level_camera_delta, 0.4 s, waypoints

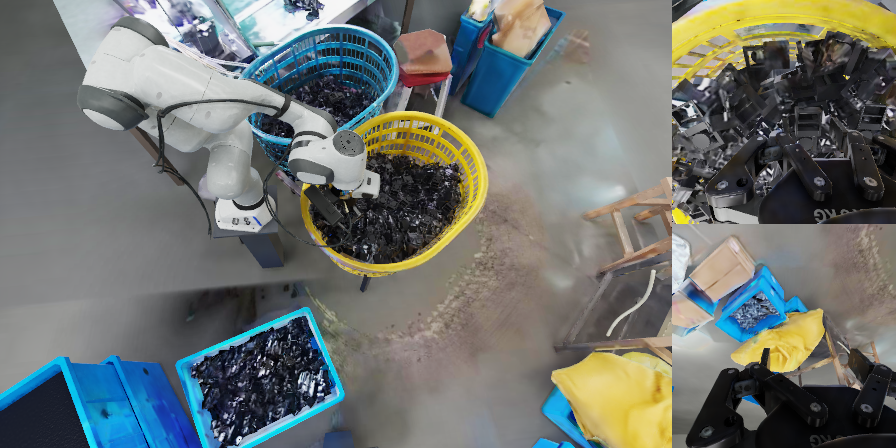R 407 714 -339, 46 88 7, -10 -2 99, 88. L 26 900 432, -1 100 0, -62 -1 78, 49. Camera 1688, 0 92 40, 100 0 0

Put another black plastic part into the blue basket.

L502510500500499499460
